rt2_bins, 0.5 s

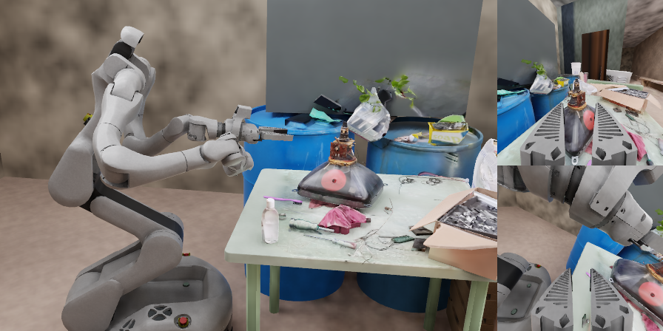R 383 -89 169, 19 84 -52, 93 2 37, 45. L 556 -17 278, 99 8 -13, 8 -100 0, 75. Base. Camera 245 -1838 827, 9 94 -34, 100 -9 0

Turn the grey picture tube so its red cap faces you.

0 128 128 128 128 128 128 159 128 128 128 128 128 128 94 148 126 131
